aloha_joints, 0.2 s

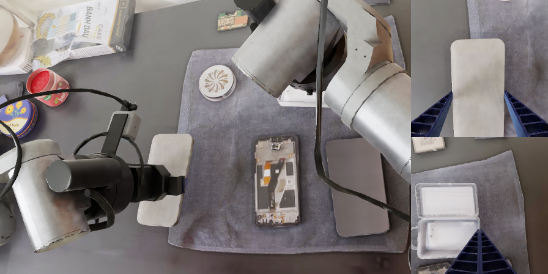R joints -49 -28 39 -79 -31 82 -39, 476 -156 52, 35 -6 -94, -13 -99 1, 2. L joints -31 46 -52 -120 26 83 27, 328 145 47, 36 -4 -93, -10 -100 1, 83. Camera 134 -217 709, 35 37 -86, 7 -93 -37
[-0.543, 0.799, -0.905, -2.096, 0.455, 1.452, 0.475, 0.80, -0.857, -0.483, 0.672, -1.372, -0.542, 1.427, -0.688, 0.02]

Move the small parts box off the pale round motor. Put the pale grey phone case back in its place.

[-0.572, 0.695, -0.926, -2.066, 0.409, 1.521, 0.457, 0.71, -0.823, -0.541, 0.645, -1.409, -0.573, 1.414, -0.720, 0.00]
